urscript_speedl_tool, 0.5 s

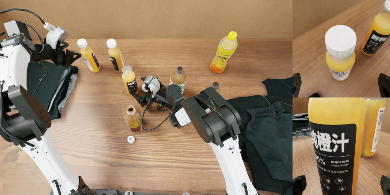R -74 686 395, -85 6 53, 53 1 85, 85. L -339 567 507, 53 62 58, 74 -1 -67, 85. Camera 752, -5 89 45, 100 6 0

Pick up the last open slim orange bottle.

speedl(in_tool([0.001, 0.003, 0.050, -0.01, 0.01, -0.01]), a=5) # right
rq_move(35) # right
speedl(in_tool([0.000, 0.000, 0.000, 0.00, 0.00, 0.00]), a=5) # left
rq_move(19) # left
